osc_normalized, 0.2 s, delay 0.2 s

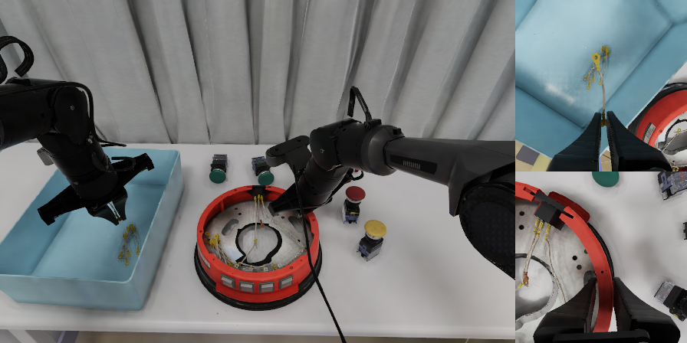R 451 -101 62, 32 12 -94, 47 -88 5, 17. L 372 208 136, 14 -4 -99, 60 -79 12, 6. Camera -2 -16 552, 75 0 -66, -1 -100 -1

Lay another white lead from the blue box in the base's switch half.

[0.000, 0.000, -0.002, 0.000, 0.000, 0.000, 0.75, -0.052, -0.377, -0.017, -0.011, -0.009, -0.071, 1.00]
